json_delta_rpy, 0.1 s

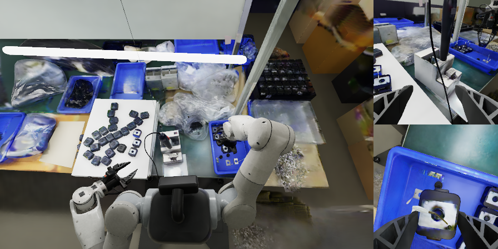R 324 -283 158, -11 0 -99, 95 29 -10, 45. L 217 265 239, 61 -70 -37, -72 -69 10, 58. Camera -21 -28 1197, 45 -1 -89, -5 -100 -1

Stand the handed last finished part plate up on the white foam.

{"right": {"position": {"x": -8.4, "y": 18.7, "z": 12.3}, "rotation": {"roll": -1.6, "pitch": 0.4, "yaw": 0.9}, "grip": 0.37}, "left": {"position": {"x": 0.9, "y": -0.4, "z": 14.2}, "rotation": {"roll": -0.9, "pitch": -0.2, "yaw": -3.7}}}
